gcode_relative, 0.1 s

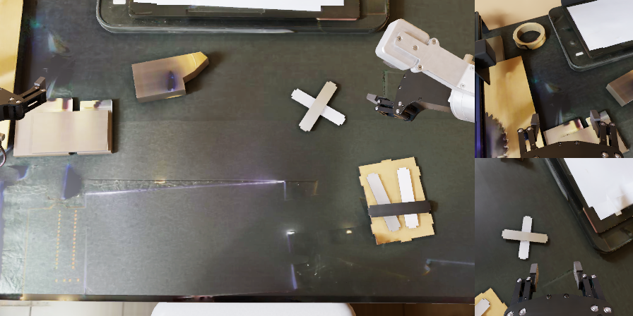R 467 -177 110, 45 49 -75, 87 -42 25, 48. L 458 335 136, 78 -18 -60, -24 -97 -3, 71. Camera 151 15 856, 27 2 -96, 1 -100 -2

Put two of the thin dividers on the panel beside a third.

T1 G91 G1 X0.1 Y3.1 Z-2.9 A-1.6 B0.4 C3.7 S41.3
